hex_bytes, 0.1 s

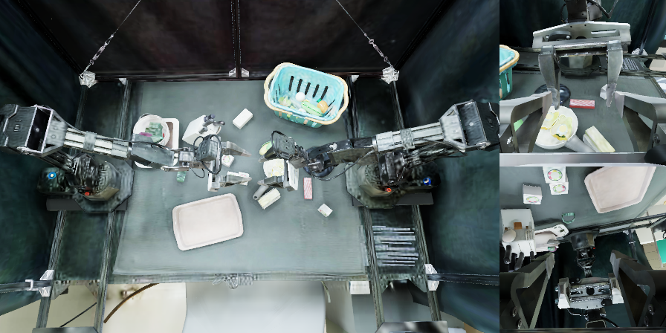R 37 834 258, -86 51 -5, -5 -17 -98, 65. L -4 795 260, 98 22 -1, 1 -6 -100, 65. Camera 1015, 0 95 31, 100 0 0

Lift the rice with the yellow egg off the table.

8107FF7FB8098147CA0007F380D803800800800000
